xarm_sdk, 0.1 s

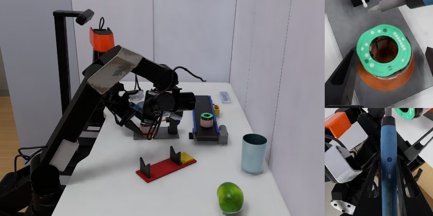R 254 -65 113, -39 76 -51, -12 -60 -79, 15. L 253 -23 28, 77 -25 -58, -32 -95 -1, 69. Camera 354 -1099 573, -3 92 -40, 100 4 0
right.set_servo_cartesian([254.2, -65.1, 113.1, -122.9, 19.2, 15.2])
right.set_gripper_position(132)
left.set_servo_cartesian([253.5, -22.8, 28.3, -179.2, -54.2, -19.2])
left.set_gripper_position(629)

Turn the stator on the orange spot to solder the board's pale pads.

right.set_servo_cartesian([253.9, -65.2, 112.9, -122.9, 19.2, 15.2])
right.set_gripper_position(0)
left.set_servo_cartesian([255.8, -17.5, 30.4, -180.1, -54.2, -26.9])
left.set_gripper_position(630)
